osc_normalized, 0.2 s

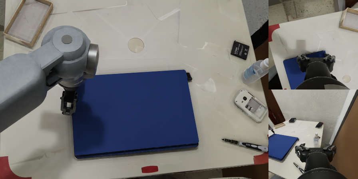R 301 -329 158, 78 25 -58, 29 -96 -2, 102. L 353 223 11, 3 1 -100, 98 -17 3, 95. Camera 99 195 858, 30 -16 -94, -7 -99 15

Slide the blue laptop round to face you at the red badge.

[0.000, 0.000, 0.000, 0.000, 0.000, 0.000, -1.00, -0.027, 0.002, 0.001, 0.003, 0.007, 0.029, -0.81]
